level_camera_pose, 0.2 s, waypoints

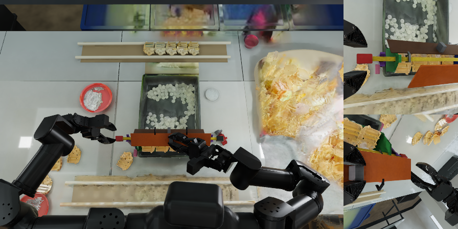R 2 1031 263, -80 43 43, 0 -71 71, 26. L -271 1087 301, 48 88 2, 1 2 -100, 42. Camera 1389, 0 94 35, 100 0 0
R500758316420543543500429571026 L432772325548588502501502400042

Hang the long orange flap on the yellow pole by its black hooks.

R499765314420543542500430571000
